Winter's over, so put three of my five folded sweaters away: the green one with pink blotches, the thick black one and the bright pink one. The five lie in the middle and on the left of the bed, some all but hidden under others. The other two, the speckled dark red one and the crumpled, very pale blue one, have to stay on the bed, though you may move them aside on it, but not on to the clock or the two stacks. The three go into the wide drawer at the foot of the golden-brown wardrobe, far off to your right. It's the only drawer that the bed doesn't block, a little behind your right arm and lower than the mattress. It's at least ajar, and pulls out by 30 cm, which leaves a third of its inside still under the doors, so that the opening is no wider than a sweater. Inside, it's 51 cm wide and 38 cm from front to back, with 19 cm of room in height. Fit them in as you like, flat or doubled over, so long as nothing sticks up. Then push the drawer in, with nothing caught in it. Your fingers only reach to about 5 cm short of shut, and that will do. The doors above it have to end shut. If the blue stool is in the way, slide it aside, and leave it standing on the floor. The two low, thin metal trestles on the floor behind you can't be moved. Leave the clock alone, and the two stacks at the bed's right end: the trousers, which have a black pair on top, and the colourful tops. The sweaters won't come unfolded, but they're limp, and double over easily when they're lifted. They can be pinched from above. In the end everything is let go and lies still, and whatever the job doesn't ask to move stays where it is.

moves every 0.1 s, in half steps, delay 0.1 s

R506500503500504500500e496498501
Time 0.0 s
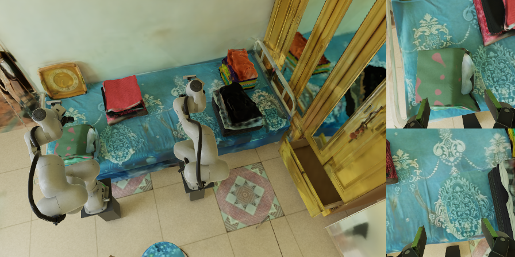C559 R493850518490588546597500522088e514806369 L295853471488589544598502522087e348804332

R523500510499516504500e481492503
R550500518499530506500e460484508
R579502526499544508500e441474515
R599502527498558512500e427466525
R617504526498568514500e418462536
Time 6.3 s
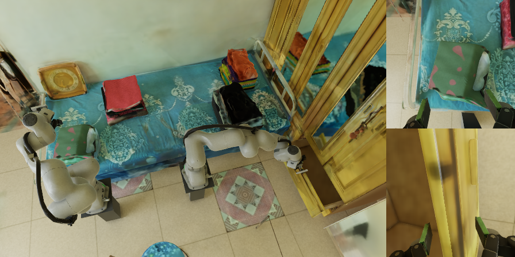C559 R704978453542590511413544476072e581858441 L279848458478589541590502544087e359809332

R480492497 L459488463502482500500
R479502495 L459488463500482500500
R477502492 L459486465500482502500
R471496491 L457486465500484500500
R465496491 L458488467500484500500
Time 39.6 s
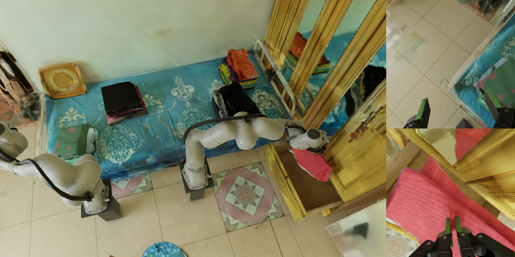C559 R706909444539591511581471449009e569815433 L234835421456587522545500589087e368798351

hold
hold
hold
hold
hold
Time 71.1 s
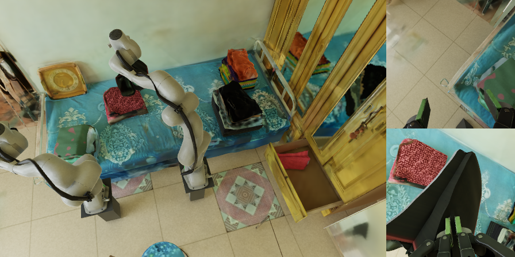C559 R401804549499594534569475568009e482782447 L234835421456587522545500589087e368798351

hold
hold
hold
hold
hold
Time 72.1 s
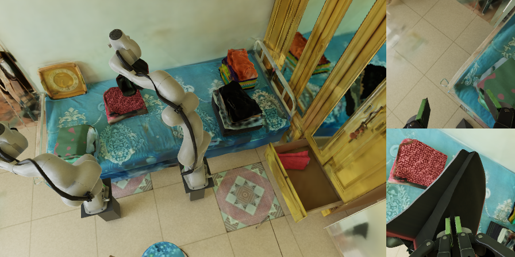C559 R401804549499594534569475568009e482782447 L234835421456587522545500589087e368798351

hold
hold
hold
hold
hold
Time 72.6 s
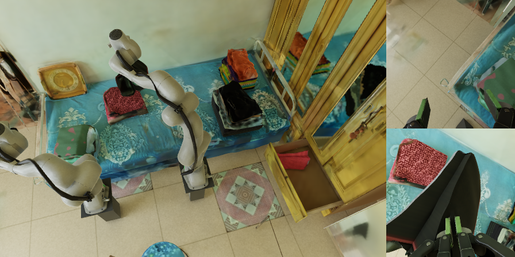C559 R401804549499594534569475568009e482782447 L234835421456587522545500589087e368798351

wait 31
R506500503e502500500
R520500515500506500492e504500501
R542502533500512502492e509498505
R563502550499520504492e513498506
R583502563499524506492e517498509
R603500570501528506492e521498509
R624502576501532508492e525498508
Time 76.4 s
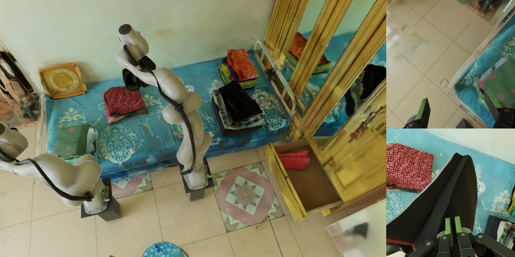C559 R416804561503594534580477556009e484782449 L234835421456587522545500589087e368798351

R644502577501538508492e529496509
R663502574500542510492e531498509
R681500570502544510492e533498507
R697500561502546510492e538496504
R715500547502550510492e538498502
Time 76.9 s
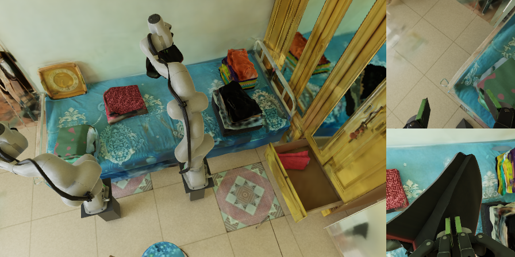C559 R460804581509594533597484520009e492782452 L234835421456587522545500589087e368798351

R728502531504554511492e538498500
R739502514506556511492e539496494
R746502493506556511492e540496490
R747500471506558511492e538498490
R746498451508558511492e537498485
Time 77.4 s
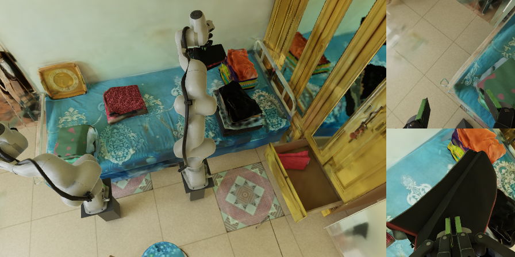C559 R531804584518594530592494462009e503781451 L234835421456587522545500589087e368798351

R742498428509558509492e536496479
R737500407511558510492e534496477
R723500389511558508492e530498474
R712500371511558508492e527498472
R696498354511556506492e522498473
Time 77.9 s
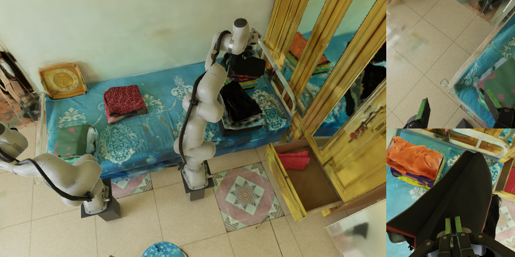C559 R589804561526593526562504422009e511781447 L234835421456587522545500589087e368798351

R678498345511554506492e518498472
R656500338512552504492e512498472
R636500337512550504492e510498475
R618500338512546502492e506498477
R599498341510542502492e503498480
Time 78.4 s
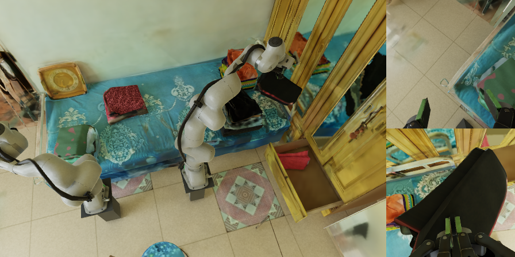C559 R633804517535592518516514402009e516780440 L234835421456587522545500589087e368798351

R580498350510540502492e501498482
R561498366510536502492e498498486
R549498380508530499492e496498487
R536498398506524499492e494498489
R524500421506520499492e495498493
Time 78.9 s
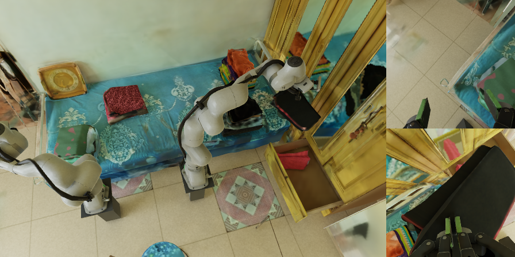C559 R652803479539591512483520404009e518780435 L234835421456587522545500589087e368798351

R514500446506514499492e495498495
R506500473504508499492e494498499
R501500494e498500502
R497500504
hold
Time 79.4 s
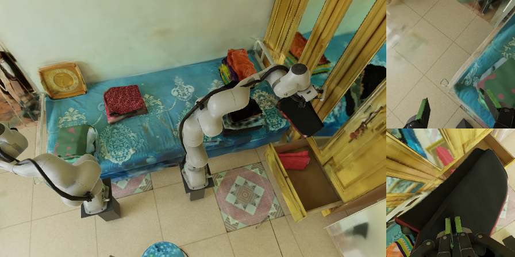C559 R655803469541591511474523406009e517780433 L234835421456587522545500589087e368798351

hold
hold
hold
R513510496500502500492e508502501
R549542483496506497492e529508507
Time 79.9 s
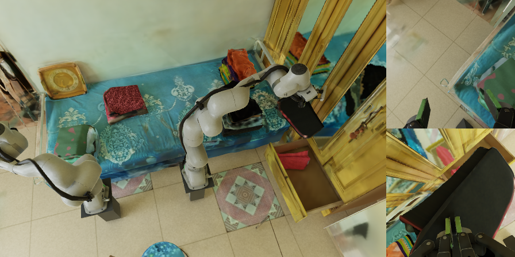C559 R655803469541591511474523406009e519780434 L234835421456587522545500589087e368798351

R601588461493510495492e563518514
R643636439491516493492e591530514
R658670419489518492492e610542511
R652696404489516492492e615554501
R635714395491514493492e615566491
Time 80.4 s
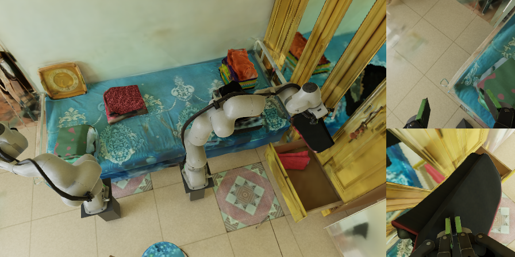C559 R685835454545589499464518409009e537787435 L234835421456587522545500589087e368798351

R614726388493512493492e610576480
R586720390493510491492e598580470
R557706404495508493492e582578468
R532674422499506494492e563570469
R517630442e544556474
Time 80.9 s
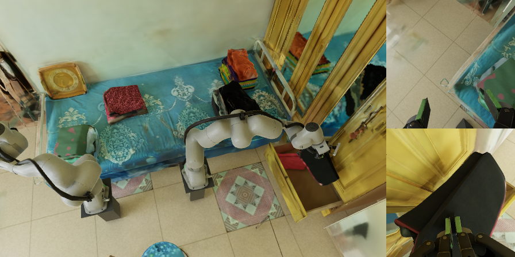C559 R708898424550586490455516412009e563807430 L234835421456587522545500589087e368798351

R507570469e523532483
R501520492e507510493
R501494504
R500496502
R496502499
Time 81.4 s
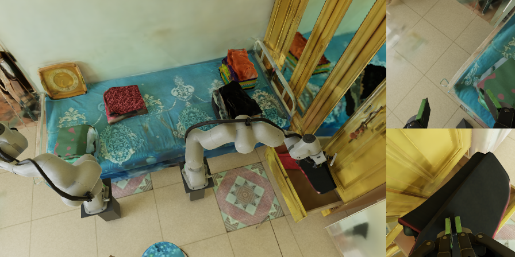C559 R710907420551586490455517412009e568813427 L234835421456587522545500589087e368798351

hold
hold
hold
hold
hold
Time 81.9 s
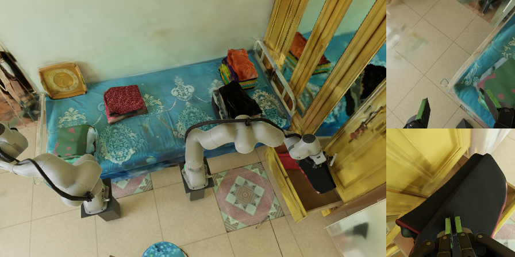C559 R709907420551586490455516412009e567813427 L234835421456587522545500589087e368798351

hold
hold
hold
hold
hold
